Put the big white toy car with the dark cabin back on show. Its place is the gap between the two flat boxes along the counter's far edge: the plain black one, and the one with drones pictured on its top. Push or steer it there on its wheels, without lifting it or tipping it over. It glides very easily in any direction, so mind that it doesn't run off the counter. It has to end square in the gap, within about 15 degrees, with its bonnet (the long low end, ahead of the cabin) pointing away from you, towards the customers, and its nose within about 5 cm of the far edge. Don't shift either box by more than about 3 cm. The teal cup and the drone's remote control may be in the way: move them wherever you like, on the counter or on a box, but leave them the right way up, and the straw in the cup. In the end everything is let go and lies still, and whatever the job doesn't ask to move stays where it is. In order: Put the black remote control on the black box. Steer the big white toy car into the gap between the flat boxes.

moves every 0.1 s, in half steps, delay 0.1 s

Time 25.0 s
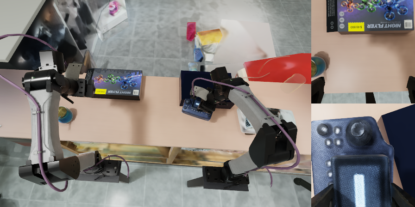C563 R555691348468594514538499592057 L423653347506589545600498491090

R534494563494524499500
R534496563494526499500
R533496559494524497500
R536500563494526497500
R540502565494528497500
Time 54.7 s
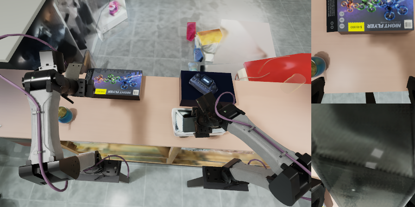C563 R544693322474595520504522402083 L423653347506589545600498491090

R511508485489502493500
R511508485489502493500
R513508485489502493500
R513508483490502495500
R513508483490502495500
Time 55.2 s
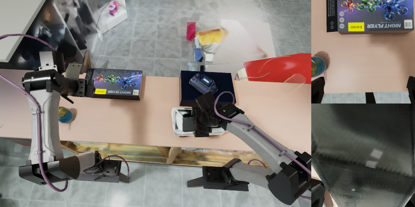C563 R544693322475595520504521402083 L423653347506589545600498491090

R511506483490502497500
R509508483492500497500
R509508483492500497500
R509508485492500497500
R507508485492500499500
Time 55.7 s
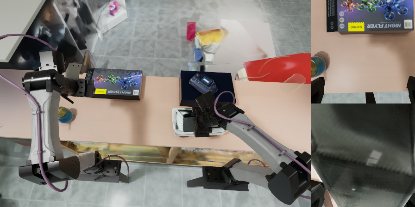C563 R545693322476595519504521402083 L423653347506589545600498491090

R507508485492500499500
R505508488494500499500
R505508488494500499500
R505508488494500499500
R505508488494500499500
R505508488494500499500
R505508488494500499500
R505508488494500499500
R505508488494500499500
R505508488494500499500
R504500496498500500514
R501492506500500502500
R499488512500500502496
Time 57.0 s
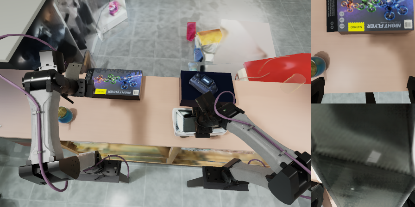C563 R545693321476596518504519402087 L423653347506589545600498491090

R498484522504500502495
R496476526506498503500
R494470527508498503500
R492456527510498505505
R489442529513496507505
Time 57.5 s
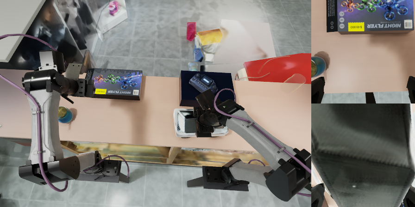C563 R547692320480597512503513401085 L423653347506589545600498491090

R483424536519496510500
R478406546525496514500
R474418550535468513500 L524506496500508500500
R474440550541440508500 L545510490500516502500
R474458548545418504500 L571518484502524504500
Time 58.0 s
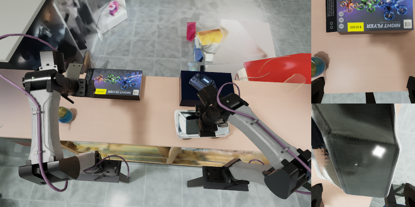C563 R548685318483598506509508401089 L425653347507589545599498489090

R473460553549406504500 L578518479504526504500
R469460557553400505500 L579516481506524503500
R469458561549422508500 L551508491506514503500
R467458561549420510500 L552508493506514503500
R467458561551416508500 L558510493506516503500
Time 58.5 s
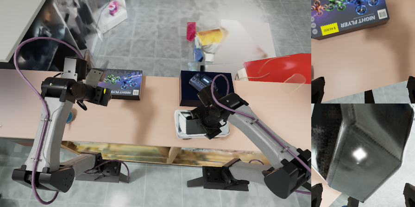C563 R549685316484599504554512417089 L441656342515589543595499469090

R467456563553406507500 L575514487506522503500
R468456565551424510500 L555510491506514503500
R466456565549430512500 L554510493506514503500
R466456565549434512500 L560510493508516503500
R466456565549432512500 L575514489508522503500
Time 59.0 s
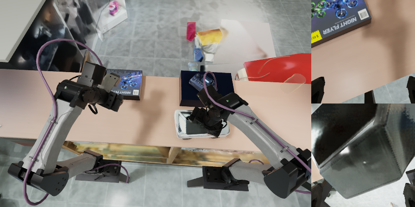C563 R549685316484599503585515449089 L454659339520589541589502454090

R466456565545446512500 L556510493506514501500
R486444571547460514500 L554510497506512501500
R507432576549474514500 L562512496506514501500
R523422580551480513500 L580520493506522503500
R513424575552482515500 L562518496504516502500
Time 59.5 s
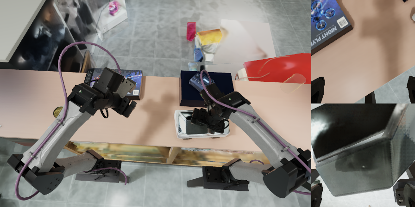C563 R552684317485599503594515470089 L468661335526588540579504439090

R519416575553482511500 L560518499506514501500
R529412576555482507500 L566516498506516501500
R543404580559482505500 L582520493506524503500
R531412574557484505500 L564516498504518502500
R534412571556482501500 L564512500506516501500
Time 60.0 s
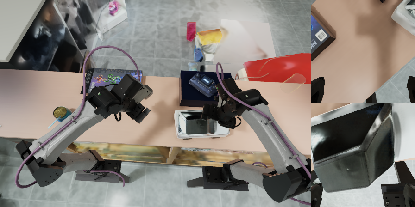C563 R562677321484598510595518474089 L483665332531588536568506427090

R543410574556482499500 L570508498510520499500
R557402581558482495500 L588508492510526499500
R541410577556484495500 L570502498510520499500
R543410573555480491500 L570498502510520497500
R551410572555482487500 L576496501512522497500
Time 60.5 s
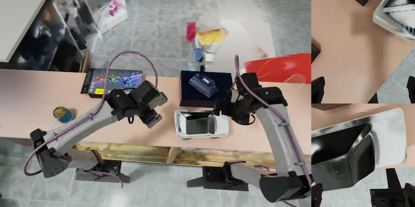C563 R572670324486597518596518479089 L495669328534589531557507418090

R567402576557484485500 L592498496512528497500
R551412574553484485500 L574498497512522497500
R555416573551482481500 L574500497512524495500
R563416575550482477500 L578498497512526495500
R579410579552484473500 L596502493510530495500
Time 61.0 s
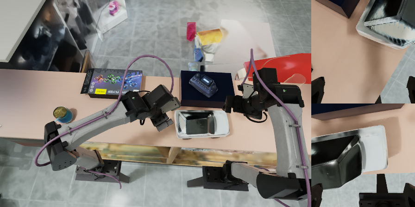C563 R582662326490596525598514484089 L509672326539588529544510411090

R563416575550484475500 L580500495508524495500
R559430571548484474500 L578504493508524495500
R560442569546484472500 L581502489508528495500
R573446572547488470500 L597504483507532493500
R561446573546488472500 L581506487505526493500
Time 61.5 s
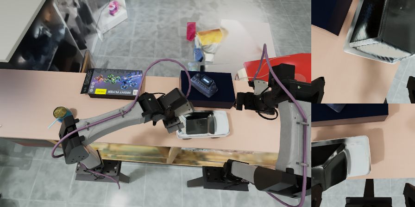C563 R593658329496596529599508488089 L523674324542587525529513405090

R545446572546488476500 L575510487505526493500
R530446570542490480500 L571508488505526493500
R526446566543492482500 L577508487505526493500
R524446564541494482500 L571508486505524493500
R524446564543494482500 L559506489504520496500
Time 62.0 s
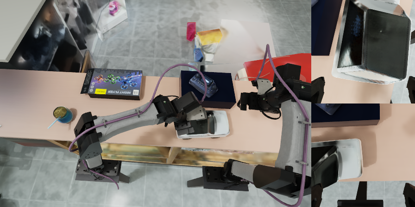C563 R596658330499595531599505491089 L535678322546586520515515402090

R524446564543494484500 L547506492503516494500
R521446560541496484500 L540506494503514494500
R519450555537496487500 L534510493502512496500
R514456547531498489500 L532512493502510496500
R512464541525500492500 L532512493502510496500
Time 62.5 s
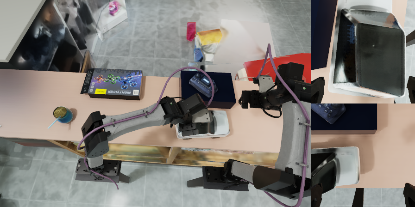C563 R598655333501592539600501494089 L541681321548586518508516402090

R511478533520500494500 L532510493502510496500
R508486525514500497500 L530508493502510496500
R506492518508500497500 L526506494502508496500
R503498510 L524500496502506496500
L520496496501504494500
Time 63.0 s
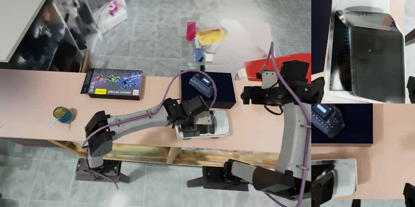C563 R599652337504588547600499494089 L543683320548586517505517402090

L520496496499504494500
L518498496500504496500
L516498497
L514498497
L510498497
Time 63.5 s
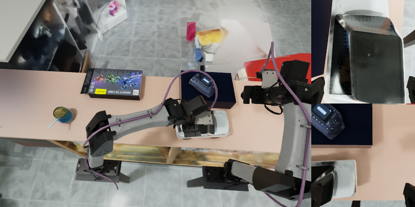C563 R599651338504588548600499494089 L545683320550585516504517401090

L506498497
hold
hold
hold
hold
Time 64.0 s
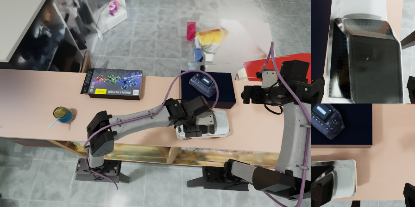C563 R599652338504588548600498494089 L546683320551585516503517401090

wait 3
L509500489500496500500
L520500476500494500500
L518504478500494500500
L507506489500492502500
L495518507502490502500
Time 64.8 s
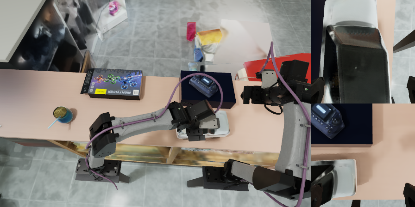C563 R599652338504588547600499494089 L549682315552584514501516401090

L493528513502490502500
L491538513502492502500
L487546511500492504500
L487538513500492504500
L489526515500492502500
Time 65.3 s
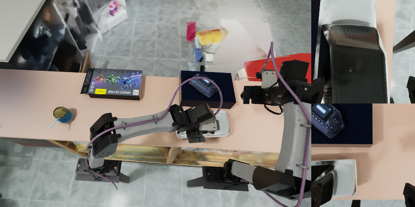C563 R599652338504588547600499494089 L550686314552584515502516401090

L489520517500492502500
L488522521500492504500
L484524524501492506500
L484526527501492506500
L484530526501494506500
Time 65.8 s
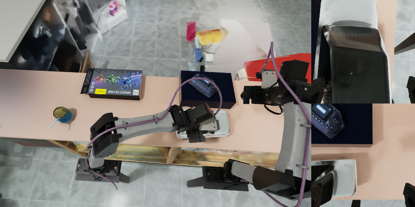C563 R599652338504588547600499494089 L550687315553584515502517401090

L484534522500494504500
L483532518500494504500
L483536514501494506500
L485532513500496504500
L485532513500496504500
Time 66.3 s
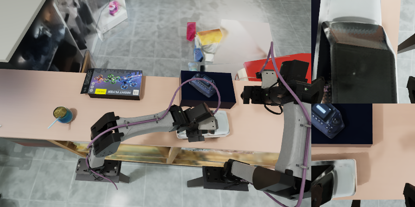C563 R599652338504588547600499494089 L550689317552584516503517401090

L483536514501496506500
L485534513501496506500
L485530513501494506495
L485526511501494506495
L483524512501494506500
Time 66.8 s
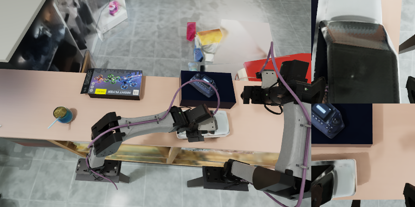C563 R599652338504588547600499494089 L551691317553583516503517401087

L481524510501496506500
L481524510501496506500
L481524510501496506500
L479522508499496508500
L476522506497496510500
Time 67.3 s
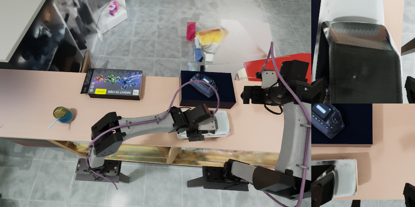C563 R599652338504588547600499494089 L551692318554582518504518402085

L478518502497496510500
L482516498497498508500
L486512495497498506500
L486512495497498506500
L487512493495498507500
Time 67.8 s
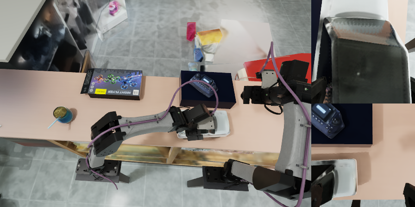C563 R599652338504588547600499494089 L550693319553583519505519402085

L490510495497498506500
L491510495496498504500
L491510495496500504500
L493510495
L493508495
L495508494
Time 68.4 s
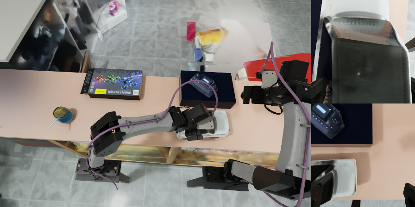C563 R599652338504588547600499494089 L550693319552583519505519402085

L496508496
L496508496
L498508496
L498508496
L498508496
L498508496
L498508496
L498508496
L498508496
L482506498498500502495
L466504499498502502495
L442506503
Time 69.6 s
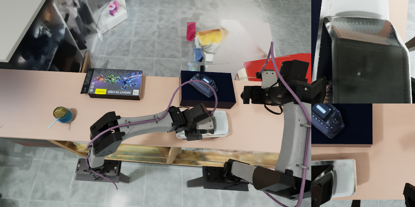C563 R599652338504588547600499494089 L548693319552583519506519402085

L430506506498502502508
L426506507
L428506502498506500500
L430506500498508498500
L432506500498508498500
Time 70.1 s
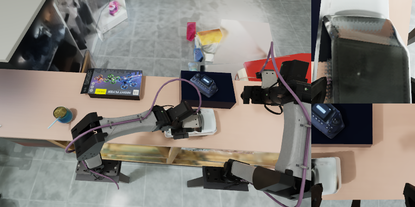C563 R599652338504588547600499494089 L532693321550584520507519402084

L432506500498508498500
L432506500496508498500
L430506498496506498500
L429506496496506498500
L427508494496504498500
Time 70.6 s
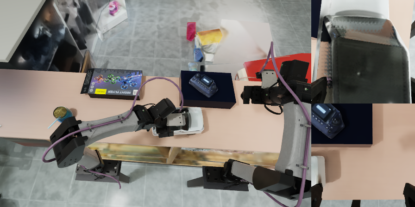C563 R599652338504588547600499494089 L516693323551584521508519402084

L427508494
L427508494496502500500
L425508495496500500500
L423508493496494502500
L421508493494490503500
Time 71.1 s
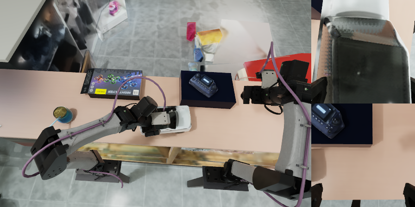C563 R599652338504588547600499494089 L500693325551583523512519403084

L428508498494480503500
L436508504494472503500
L455508508494464503500
L467508513494456503500
L480508518494450503500
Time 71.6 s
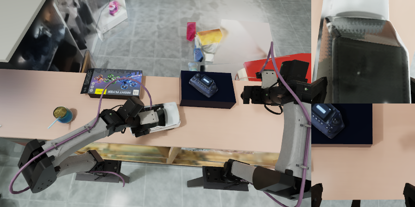C563 R599652338504588547600499494089 L488692326548583530525519405084

L486508519496448502500
L496508518496448500500
L504508522496448500500
L510506525496446500500
L516504527496446500500
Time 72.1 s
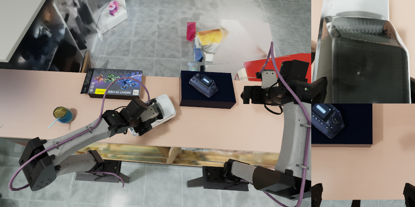C563 R599652338504588547600499494089 L487692330537583542551519416084

L521502528498446498500
L522508526496446498500
L529506528498448498500
L537506529498448498500
L545506530498450498500
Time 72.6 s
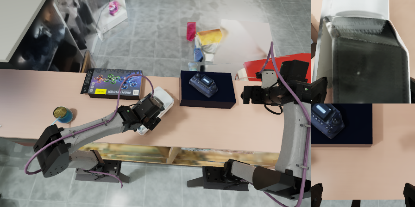C563 R599652338504588547600499494089 L492692337522583551575519437084

L549506534498450498500
L554506537498452498500
L556504541500452496500
L560504547500454496500
L563504551499454494500
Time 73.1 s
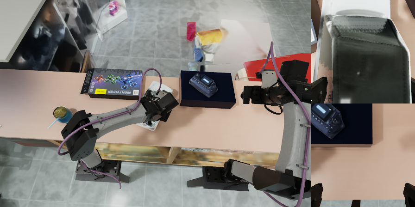C563 R599652338504588547600499494089 L501693345502584554591521464084

L565502556501456492500
L561502559503458492500
L555502559503464492500
L547502558503470492500
L539502555503476492500
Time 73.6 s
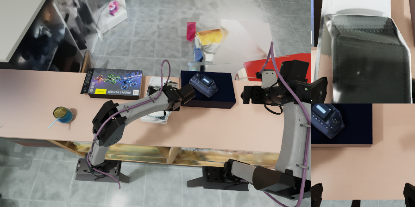C563 R599652338504588547600499494089 L511693355487584553597522489084

L532502539503486492500
L529502536505490491500
L531502533505494490500
L534502539505496490500
L534502541505498490500
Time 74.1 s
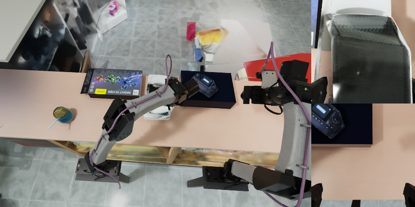C563 R599652338504588547600499494089 L512693360481584550597523499084

L536502541507498489500
L538502539507500489500
L540500539507500489500
L537502537507500489500
L535502531507502489500
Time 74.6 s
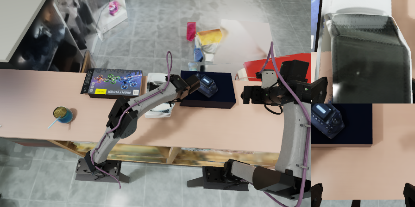C563 R599652338504588547600499494089 L513693364479584549597524502083

L532502525509502489500
L532502523509502489500
L532502523509502489500
L534502523507502487500
L532502521507504489500
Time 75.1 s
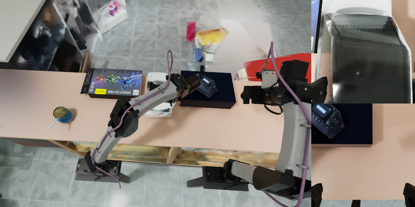C563 R599652338504588547600499494089 L513693365478584549597524502083

L528502518507504489500
L526502516505504490500
L526502516505502490500
L523502514505502490500
L523502512505502490500
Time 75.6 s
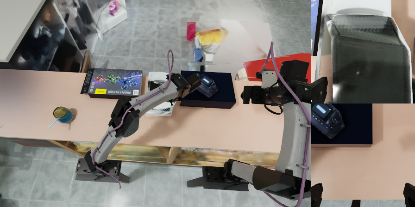C563 R599652338504588547600499494089 L514693366479584550597524502083

L521502510503500490500
L521502510503500490500
L519502508503500490500
L519502506503500490500
L514502503501500492500
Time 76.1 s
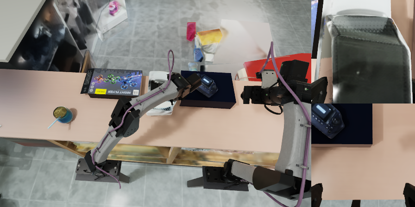C563 R599652338504588547600499494089 L515693367480583552597523501084

L510502499499498492500
L508504497497498494500
L508504497497498494500
L508504497497498494500
L508504497497498494500
L508504497499498494500
L508504497497498494500
L508504497497498494500
L508504497497498494500
L508504497497498494500
L508504497497498494500
L500498498500500498514
L492494501500500500500
L484490499500500502496
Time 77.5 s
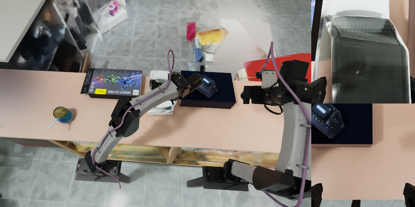C563 R599652338504588547600499494089 L517693368482583553598520501087

L474486496498500504495
L471480493497500506500
L471472489496500504500
L473460488494500505505
L475448486496500504505
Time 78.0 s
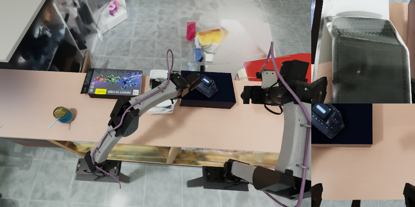C563 R599652338504588547600499494089 L516693370483582554598519501085

L473428486497500506500
L473410488503500508500
L460394481507500509500
L443390469507500511500
L434382462507500511500
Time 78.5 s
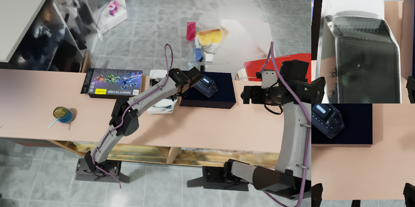C563 R599652338504588547600499494089 L517688368485586549599517500089

L436356460511500507500
L445360467514500505500
L454354476522500496500
L456358482526498494500
L460368483528498494500
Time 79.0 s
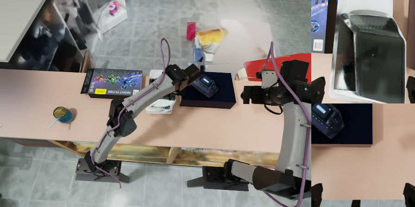C563 R599652338504588547600499494089 L512679364484586548598518500089

L463378487526498496500
L465394489524500498500
L467406489522500502500
L467410489522500502500
L465412491520500502500
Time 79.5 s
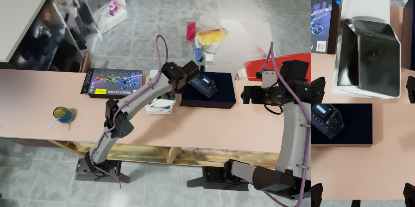C563 R599652338504588547600499494089 L512674364488586550599514501089

L465412491520500502500
L465414491520500502500
L465418493520500504500
L471434495516498505500
L478460500512498505500
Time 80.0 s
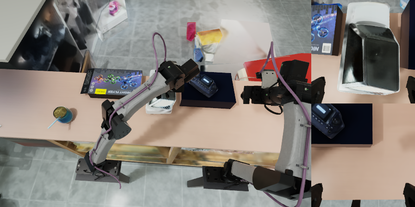C563 R599652338504588547600499494089 L510666362489583555599513501089

L488484505506498503500
L494498505
hold
hold
hold
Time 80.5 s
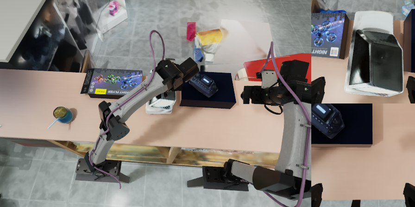C563 R599652338504588547600499494089 L508662363487580558599515503089

hold
hold
hold
hold
hold
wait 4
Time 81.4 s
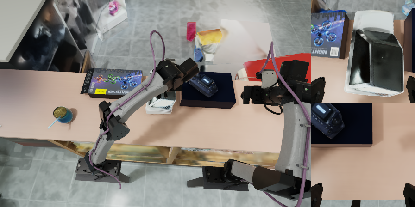C563 R599652338504588547600499494089 L508663363486580558599515503089

hold
hold
hold
hold
hold
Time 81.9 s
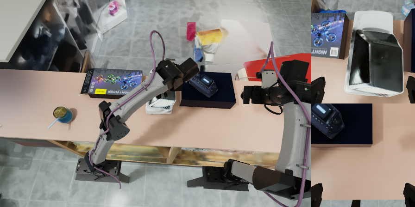C563 R599652338504588547600499494089 L508663363487580558599515503089

hold
hold
hold
hold
hold
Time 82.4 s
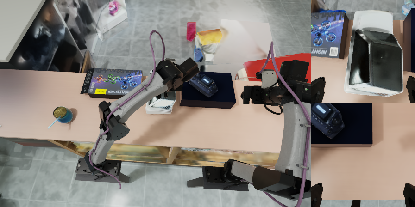C563 R599652338504588547600499494089 L508663363487580558599514502089

done
